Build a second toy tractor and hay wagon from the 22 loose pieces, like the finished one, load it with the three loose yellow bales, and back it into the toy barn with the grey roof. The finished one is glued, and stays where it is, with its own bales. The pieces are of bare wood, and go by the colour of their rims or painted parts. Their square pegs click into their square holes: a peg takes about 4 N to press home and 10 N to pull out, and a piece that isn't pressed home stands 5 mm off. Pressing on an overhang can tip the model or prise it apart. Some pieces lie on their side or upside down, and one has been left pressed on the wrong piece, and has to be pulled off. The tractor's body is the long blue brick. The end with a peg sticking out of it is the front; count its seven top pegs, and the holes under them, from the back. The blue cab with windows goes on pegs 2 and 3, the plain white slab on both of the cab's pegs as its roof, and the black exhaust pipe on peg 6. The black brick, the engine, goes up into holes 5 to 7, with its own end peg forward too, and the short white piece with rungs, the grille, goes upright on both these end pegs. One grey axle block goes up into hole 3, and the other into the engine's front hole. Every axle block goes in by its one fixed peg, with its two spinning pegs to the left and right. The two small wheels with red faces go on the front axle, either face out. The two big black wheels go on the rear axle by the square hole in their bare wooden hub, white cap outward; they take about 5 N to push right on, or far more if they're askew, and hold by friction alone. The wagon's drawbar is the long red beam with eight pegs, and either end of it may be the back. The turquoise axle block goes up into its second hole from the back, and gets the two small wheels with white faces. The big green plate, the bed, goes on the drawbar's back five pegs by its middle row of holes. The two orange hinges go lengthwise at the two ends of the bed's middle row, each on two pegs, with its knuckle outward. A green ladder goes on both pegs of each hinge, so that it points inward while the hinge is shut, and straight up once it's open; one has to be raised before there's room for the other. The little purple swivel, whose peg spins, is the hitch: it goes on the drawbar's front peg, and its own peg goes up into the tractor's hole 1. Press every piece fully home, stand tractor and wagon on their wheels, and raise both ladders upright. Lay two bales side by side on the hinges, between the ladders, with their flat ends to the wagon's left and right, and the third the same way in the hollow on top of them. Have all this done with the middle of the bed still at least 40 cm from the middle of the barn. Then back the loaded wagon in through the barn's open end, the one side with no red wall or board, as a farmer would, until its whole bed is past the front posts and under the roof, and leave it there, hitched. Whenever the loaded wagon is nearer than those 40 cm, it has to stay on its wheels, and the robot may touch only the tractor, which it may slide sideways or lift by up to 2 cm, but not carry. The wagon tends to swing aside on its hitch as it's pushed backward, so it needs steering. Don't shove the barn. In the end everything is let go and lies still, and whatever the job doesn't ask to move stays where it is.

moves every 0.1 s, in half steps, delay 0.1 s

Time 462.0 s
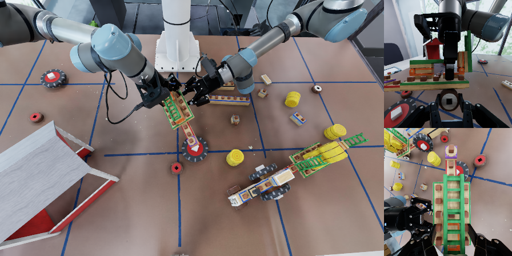C565 R485635344540591513418542462078 L494642348417541462459503591052

L493502497
L493502497
L493502497
L496502498
L496502498
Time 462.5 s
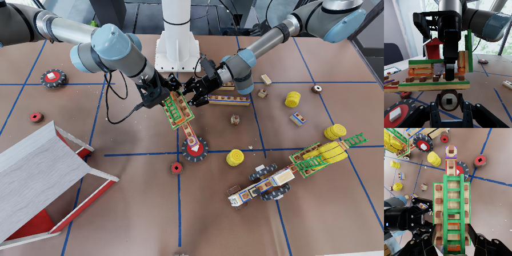C565 R485635344540591512418542462078 L493642348417541462459503591052

L500500500
hold
R501498502
R501498502
R502498503 L500500500500500500524
R502498503 L500500500500500500524
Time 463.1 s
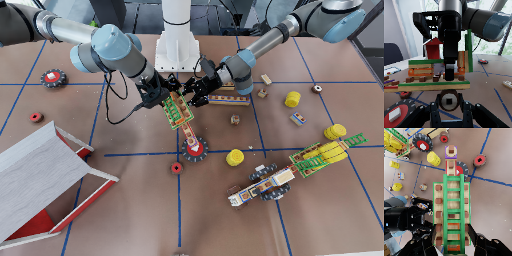C565 R485635344540591512417542462078 L493642348417541462459503591052

R501498502 L500500500500500500524
R501498502 L500500500500500500524
L500500500500500500515
hold
hold
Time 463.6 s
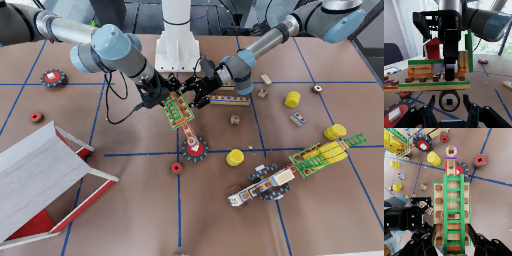C565 R485635344540591512418542462078 L493642348417541462459503591075

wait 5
L533488514
L565476527
L617476542504496495500
L658480551511492491500
L692492555516486485500
L712500557520482483500
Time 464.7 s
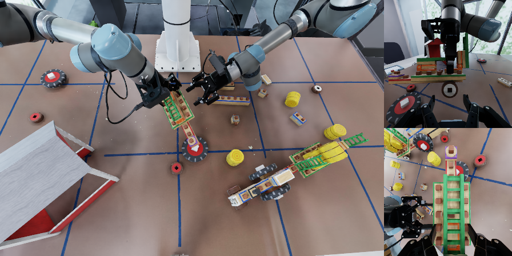C565 R485635345540591513418542462078 L505640352418543461458502591075

L725508555524480478500
L730514555527478476500
L733516555530476473500
L733518555532474472500
L734520554533472470500
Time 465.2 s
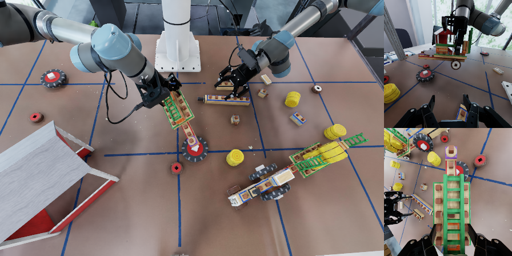C565 R485635345540591513418542462078 L535642360427555460450497587075

L735520556534470468500
L735520556536468467500
L735520556538468466500
L736520558539466465500
L736520558539466465500
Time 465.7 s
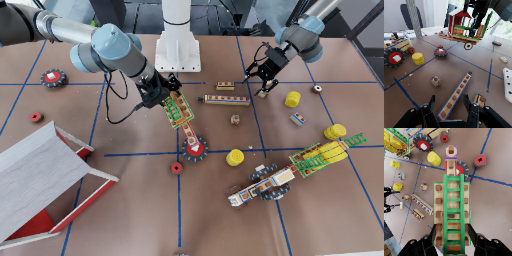C565 R485635345540591513418542462078 L570645368443573462437491577075

L735520559539466465500
L736520560539466465500
L736518560539468465500
L736518560539468465500
L736518560538468466500
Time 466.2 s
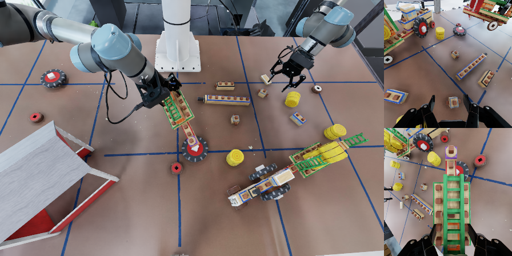C565 R485635345540591513418542462078 L609649377466590472422490561075

L736518560536468467500
L737520562534470468500
L737518562533472470500
L737520562532474472500
L734520561529476474500
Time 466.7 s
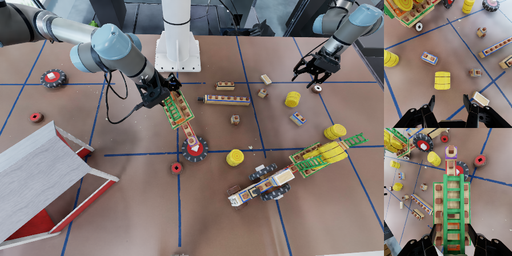C565 R485635345540591513418542462078 L644652386486598486412494547075

L720524558526478478500
L706526555521482482500
L667540545517486486500
L631554537511490491500
L584546524507494496500
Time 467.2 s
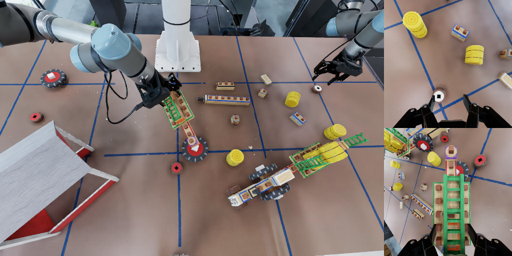C565 R485635345541591513418542462078 L676656394498600498407499537075

L549534514
L525520505
L513510501
L504506500
hold
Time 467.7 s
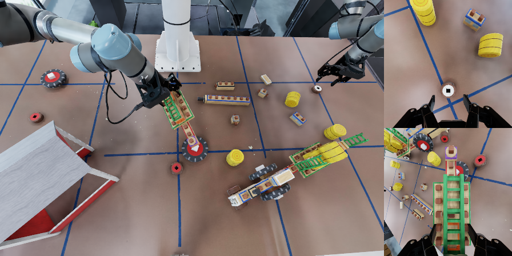C565 R485635345541591513418542462078 L685661396500600500406500535075

hold
hold
hold
hold
L497528499499502498487
L497558499499502498487
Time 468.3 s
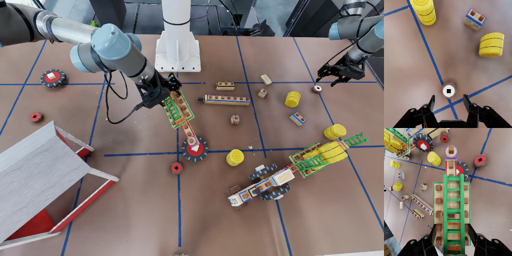C565 R485635345541591513418542462078 L685662396499600500406500535075

L499574498499502498487
L500580500
L500566500500502500492
L501550502500500500495
L501532502500500500495
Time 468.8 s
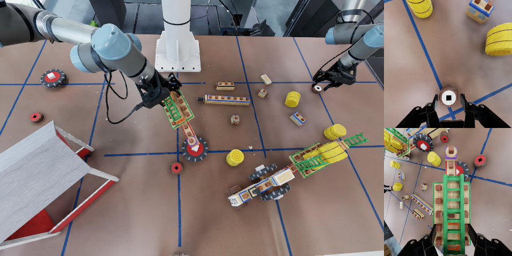C565 R485635345541591513418542462078 L684671396500600499407500536062

L501518502500500500495
L502510499500500500486
L502504499500500500488
L502502499500500500488
L503502501500500500488
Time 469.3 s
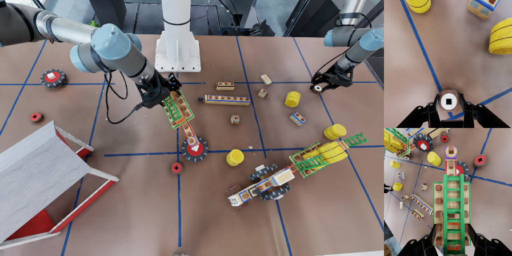C565 R485635345541591513418542462078 L684674396500600499407500536054

L503502501500500500493
L503502501500500500493
L501500502502500499493
L501500502
hold
hold
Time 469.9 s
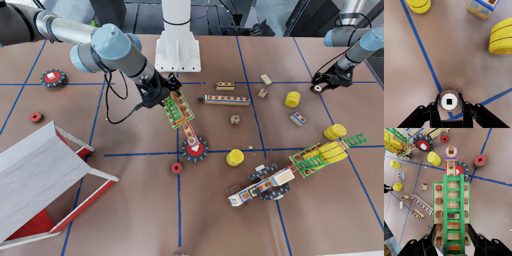C565 R485635345540591513418542462078 L684674396500600499407500536052

hold
hold
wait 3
R499500503481464500490 L497466499
R499502506460430500490 L493430497498500501490
R499502506442398499490 L467384490496508505490
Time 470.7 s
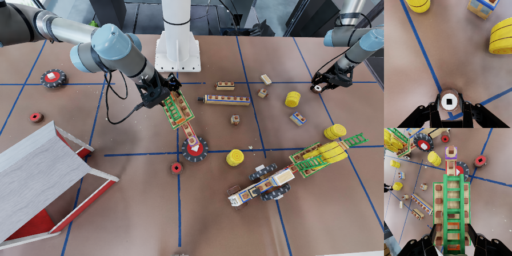C565 R485635344540591512418542461078 L684674396500600500407500536052

R501500509431376499490 L445348485491514508490
R501502509423364499490 L408334476487520513490
R498502508420358501490 L377330467485526517490
R498502508417356501490 L347348458482532521490
R498502508417356501490 L325364453479536523490
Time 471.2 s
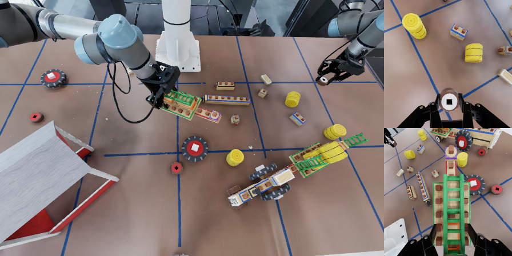C565 R485635345536593502463517409078 L674653393495600495410497543052

R500502507417356501490 L307388448477538524490
R501500509417354501490 L295408446476542525490
R503500508417354501490 L285428443475544528490
R503500508417354501490 L279442440473546529490
R503500508418354498490 L273454439473548532490
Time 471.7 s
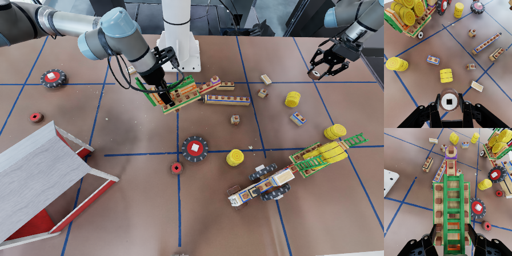C565 R485635345538592491529479407078 L649637385482598487420493559052

R502500511418356498490 L270464438471550533490
R502500511418356498490 L269470439469552534490
R500502512416356499490 L269476439469552534490
R499502510436390501490 L269480439469552534490
R498504508457424499490 L270484441469552534490
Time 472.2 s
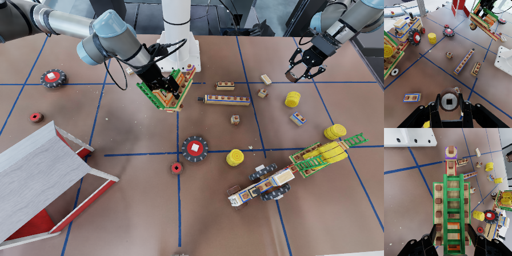C565 R485635346549586485582448475078 L611631375460589480441492581052

R500502507476458499490 L271490440469552534490
R500502504488478500490 L271492440469552534490
R499502503496490500490 L271494440471552533490
L270496438471550533490
L269500439472548530490
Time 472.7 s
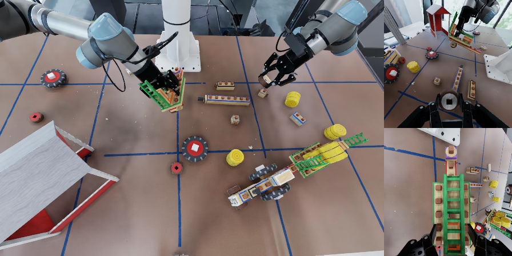C565 R485635347553583486585447504078 L577630366440577480466498594052

L270502441472548530490
L270504441473544529490
L271506440475544528490
L272510442477540524490
L274516440479538523490
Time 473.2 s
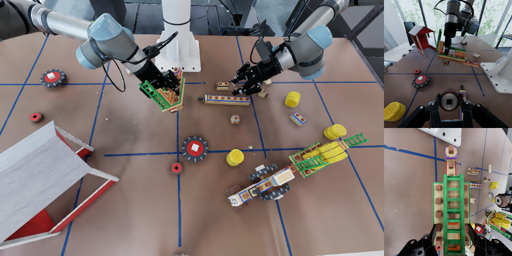C565 R485636347553583486585447505078 L542630356425564487490508599052

L287524446481532519490
L301532449485528517490
L330538461489520512490
L356544471492514510490
L401534483494508506490
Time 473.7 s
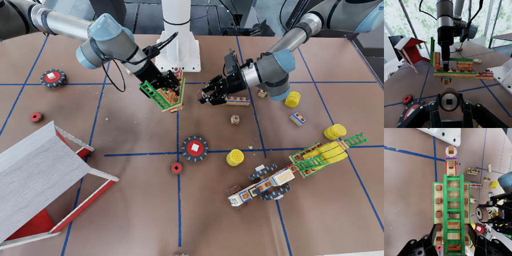C565 R485636347553584486585447504078 L511634348417556494504517599052

L437524491498504504490
L466514496
L485508498
L493504500
L497504499
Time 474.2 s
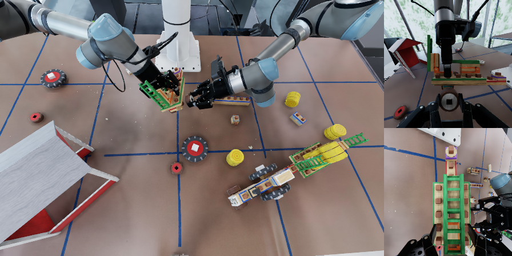C565 R485636347553584486585447504078 L501638347416554496507518598052

hold
hold
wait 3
L487506499498502501490
L473514496
L473514496
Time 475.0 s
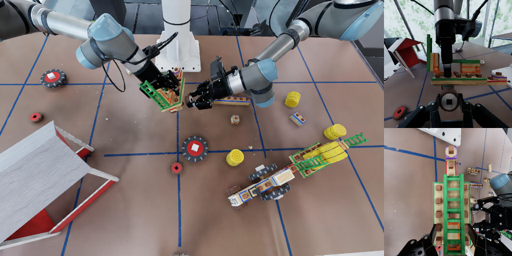C565 R485636347553584486585447504078 L501638346416554496507518598052

L476510496
L486506497
L492504498
L496502500
hold
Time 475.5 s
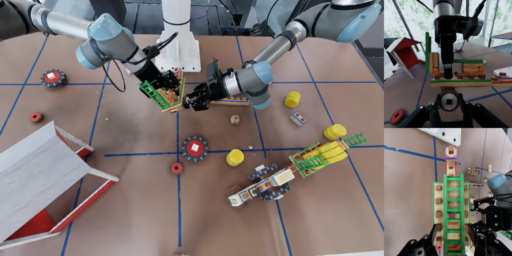C565 R485636347553584486585447504078 L498640346416553496507519598052

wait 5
L500500500498502501490
L499500498
L497500499
L497502499
hold
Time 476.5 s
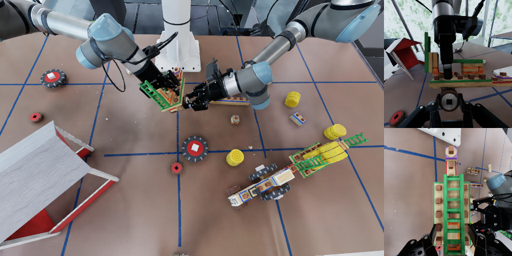C565 R485636347553584486585447504078 L497640346415553496508520598052

L497502499
hold
L497502499
L497502499
L496502500
L496502500
L496502500
L497504499
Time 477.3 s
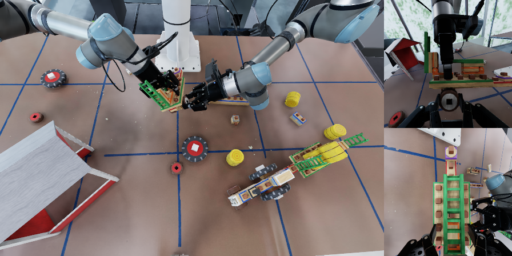C565 R485636347553584486585447504078 L497640346415553497508520598052

L497504499
L494504499
L494504499
L494504499
L496504500
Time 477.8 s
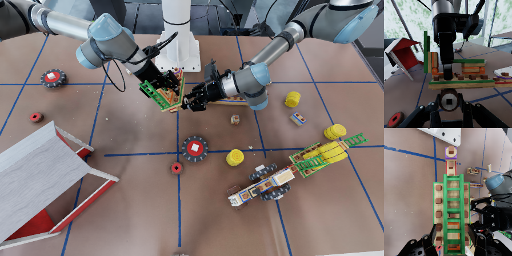C565 R485636347553584486585447504078 L496641346415553497508520598052

L496504500
L496504500
L494504499
L494504499
L494504499
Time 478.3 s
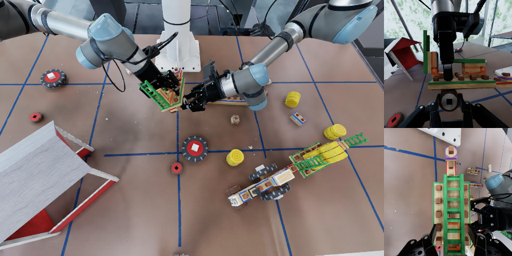C565 R485636347553584486585447504078 L495641346415553496508520598052

L494504499
L494504499
L496504500
L496504500
L500500500
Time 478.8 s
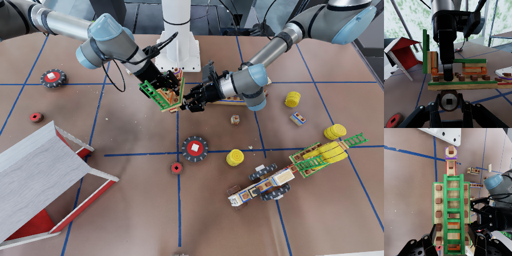C565 R485636347553584486585447504078 L494642346415553496508520598052

hold
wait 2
L500500500500500500524
L500500500500500500524
L500500500500500500524
L500500500500500500524
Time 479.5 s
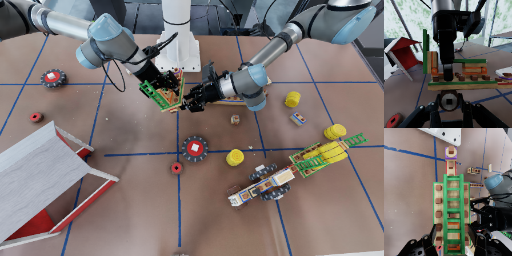C565 R485636347553584486585447504078 L494642346415553496508520598056

L500500500500500500516
hold
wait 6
R482514487506522513490 L532482501
R462528474512542526490 L562466503
R447538465518566539490 L615460505509486480500
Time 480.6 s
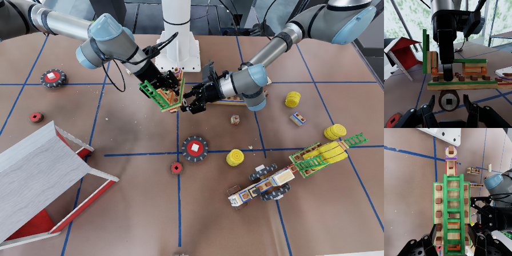C565 R485636347553584486585447504078 L494642346415553496508520598076

R439546463524584549490 L660458502517472463500
R435548461526594555490 L686468504527458442500
R434548464528600558490 L700478505532446427500
R433552462529602560490 L701484506537440417500
R430558462530602562490 L701488506538434411500
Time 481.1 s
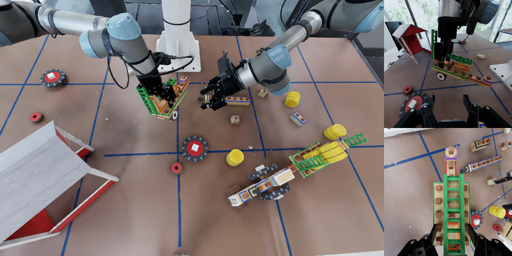C565 R476643341522596481587472460078 L517637346429570491497510599076

R436566463522584550490 L702490508540434410500
R443572467518564539490 L705488511539432409500
R460556478511540524490 L703488513538436414500
R474540486504522514490 L699486515535440418500
R485522491503512508490 L680486513529450434500
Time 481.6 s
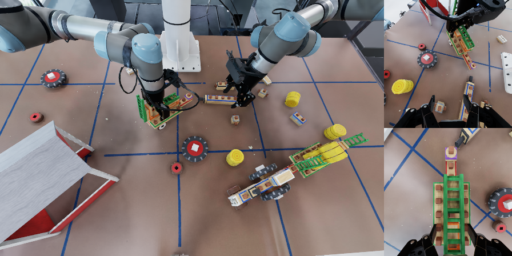C565 R468652336493599489569497428078 L543637347467594490468499595076

R492512495500506504490 L657486511523460447500
R495506496 L611488507515474464500
R496504498 L571490504509484480500
R498502497 L539494501504492488500
L519496500501496494500
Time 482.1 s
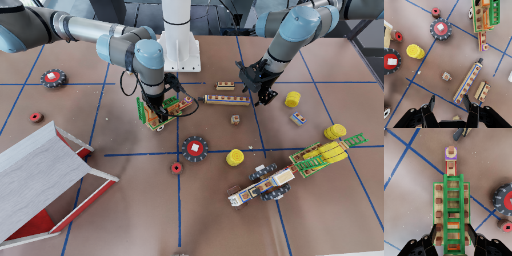C565 R466654336489599491565500424078 L567635349498600499448500585076

L511496498
L506496498
L503496498
hold
hold
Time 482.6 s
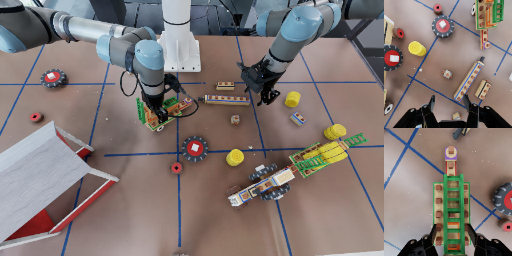C565 R466655335489599491565500424077 L569635349500600500447500585076

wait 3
R501504502
R501510502
R501514502
R498520501
R497520502
R498516504
R497512502502500499514
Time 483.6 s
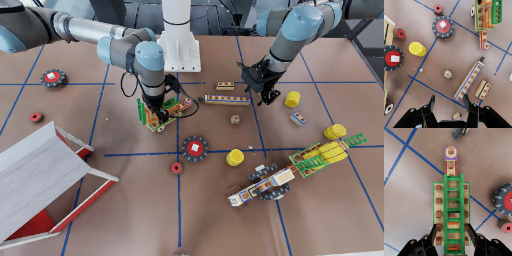C565 R466656335490599490565499424077 L569634349500600499447500585076

R497508502502500499510
R497508502502500499510
R497506502500500500510
R496506500
R496504500
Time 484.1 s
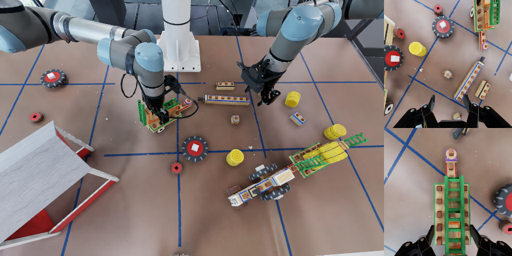C565 R466657335490599491565499424087 L569635349500600500447500585076

hold
hold
hold
hold
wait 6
R504464502 L479514516500464500480
